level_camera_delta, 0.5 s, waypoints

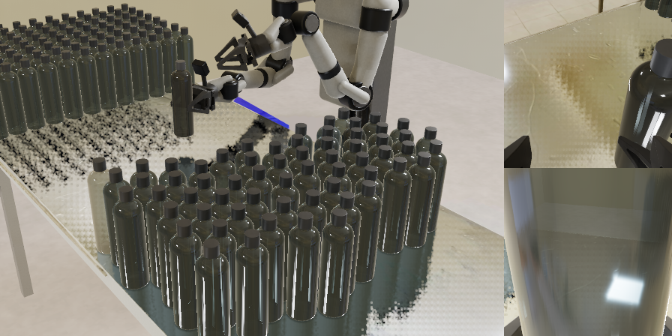R -199 676 1654, -56 -1 -83, -83 0 56, 57. L -84 531 1605, -93 35 -12, -13 0 99, 60. Base. Camera 810, 0 47 88, 100 0 0

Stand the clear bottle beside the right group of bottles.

R412507597500546499460 L506499500500500500501 B500500500
